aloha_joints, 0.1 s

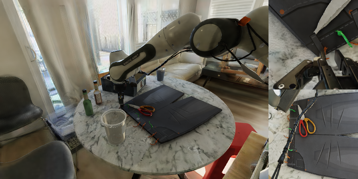R joints 4 56 11 -68 -12 123 -41, 742 153 40, -1 -1 -100, -84 54 0, 24. Camera 112 516 515, 72 -53 -45, -61 -79 -3
[0.075, 0.984, 0.195, -1.187, -0.201, 2.149, -0.714, 0.27]

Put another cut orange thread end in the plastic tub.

[0.072, 1.026, 0.197, -1.147, -0.202, 2.163, -0.737, 0.27]
